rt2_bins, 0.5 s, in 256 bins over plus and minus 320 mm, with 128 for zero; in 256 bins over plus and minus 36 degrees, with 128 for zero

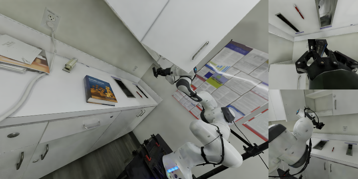R 628 -168 366, 78 -24 -58, 32 95 4, 43. Camera 241 692 357, 46 -84 -29, -60 -53 60

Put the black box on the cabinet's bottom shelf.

0 140 126 183 121 114 142 247
